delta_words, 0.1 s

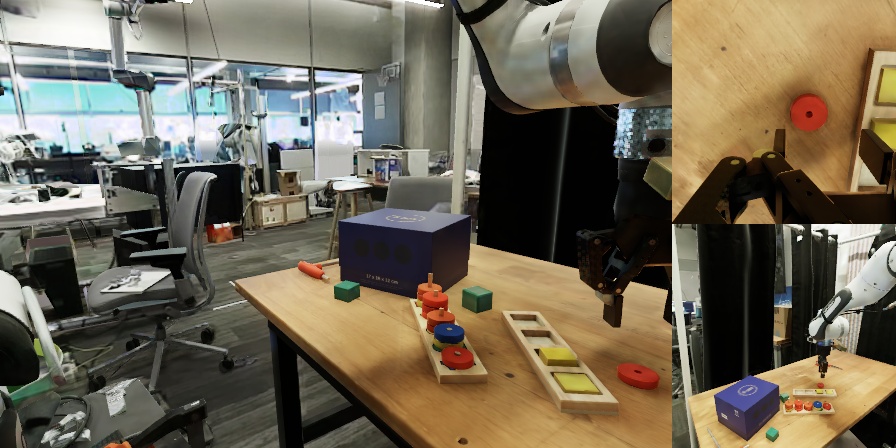R 320 193 397, 2 100 2, -100 2 9, 54. Camera 269, -1 20 98, 100 3 0

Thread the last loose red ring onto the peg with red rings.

R right 4 down 11 tipnear 1 tipleft 1 open 1
